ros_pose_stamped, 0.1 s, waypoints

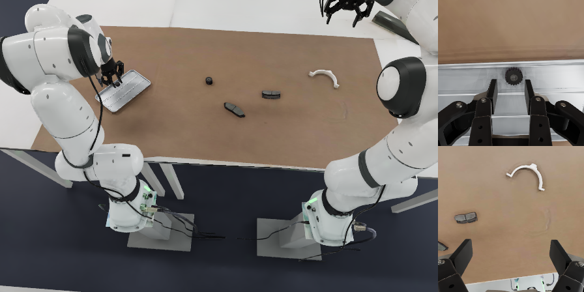R 558 -366 350, -5 -2 -100, -15 -99 3, 88. L 496 562 29, 1 -1 -100, 79 -61 1, 36. Camera -285 29 969, 45 2 -89, 6 -100 1
right_pose: {position: {x: 0.5576, y: -0.3655, z: 0.3501}, orientation: {x: 0.997, y: -0.075, z: -0.025, w: 0.013}}
right_gripper: {position: 0.0878}
left_pose: {position: {x: 0.4960, y: 0.5617, z: 0.0286}, orientation: {x: 0.897, y: 0.443, z: 0.001, w: 0.004}}
left_gripper: {position: 0.0361}

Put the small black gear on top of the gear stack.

left_pose: {position: {x: 0.5008, y: 0.5628, z: 0.0214}, orientation: {x: 0.898, y: 0.440, z: 0.000, w: 0.001}}
left_gripper: {position: 0.0359}
